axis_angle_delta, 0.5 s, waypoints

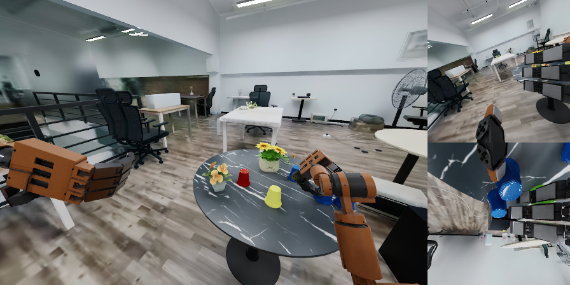R 606 -503 66, -53 -53 -66, -37 85 -38, 40, tips -132 -51 133, -154 -110 127, -114 -125 127, -92 -151 115. L 492 404 242, 94 27 -19, 32 -90 29, 87, tips -133 50 136, -179 148 125, -153 175 125, -127 201 113. Base. Camera 75 0 515, 92 1 -38, 1 -100 -1

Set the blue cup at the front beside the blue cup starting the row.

right position: -0.1 0.0 -0.3; rotation: 0.32 0.92 -0.24 0.6; gripper: 5.4; thumb: -0.1 0.1 0.1; index: -0.2 -0.3 0.5; middle: -1.9 -1.6 0.2; ring: -1.7 -1.6 0.2
left gripper: 8.6; thumb: 0.0 0.0 0.0; index: -0.1 0.0 0.0; middle: 0.0 0.0 0.0; ring: 0.0 0.0 0.0
base: 0.0 0.0 0.0
